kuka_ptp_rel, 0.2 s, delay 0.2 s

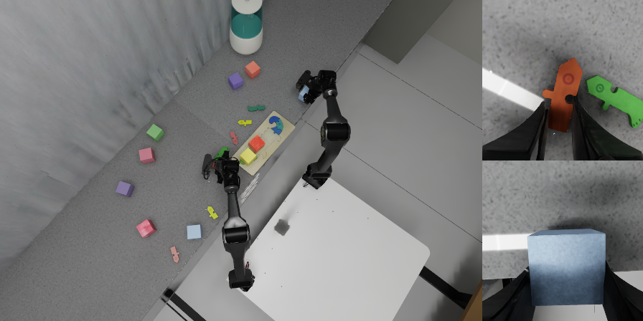R joints -50 100 -82 6 67 -49, 244 -572 56, 21 -8 -97, 0 -100 8, 54. L joints -46 121 -107 15 67 -80, 369 -30 35, 36 0 -93, 42 -89 16, 21. Camera 80 183 1365, 17 -22 -96, -79 -61 0

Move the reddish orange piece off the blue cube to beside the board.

R: PTP_REL {A1 0.00, A2 0.03, A3 0.23, A4 0.01, A5 -0.27, A6 -0.03}
R: GRIP(43.1)
L: PTP_REL {A1 0.01, A2 -0.03, A3 0.50, A4 0.05, A5 -0.50, A6 -0.12}
L: GRIP(11.2)
